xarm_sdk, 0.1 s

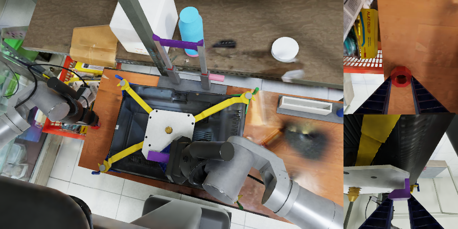R 199 1 165, 1 63 -77, -100 1 -1, 28. L 287 342 15, 0 0 -100, 4 -100 0, 38. Camera 179 -173 854, 22 23 -95, 18 -96 -20
right.set_servo_cartesian([198.9, 1.1, 165.3, -179.5, 39.3, -90.4])
right.set_gripper_position(230)
left.set_servo_cartesian([287.2, 341.6, 15.1, -179.8, -0.1, 2.5])
left.set_gripper_position(309)

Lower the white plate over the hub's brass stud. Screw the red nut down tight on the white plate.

right.set_servo_cartesian([198.9, 1.0, 165.2, -179.5, 39.3, -90.4])
right.set_gripper_position(386)
left.set_servo_cartesian([287.1, 341.5, 15.2, -179.8, -0.1, 2.5])
left.set_gripper_position(0)
